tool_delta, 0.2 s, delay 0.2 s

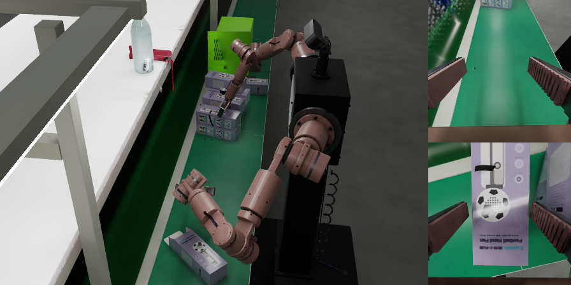R 40 1160 1951, -34 93 13, 38 1 92, 80. L -60 1154 1383, 12 57 81, 99 0 -15, 80. Camera 1291, 0 56 83, 100 0 0

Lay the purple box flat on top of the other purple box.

R508498479500500500502 L500500500500500500501
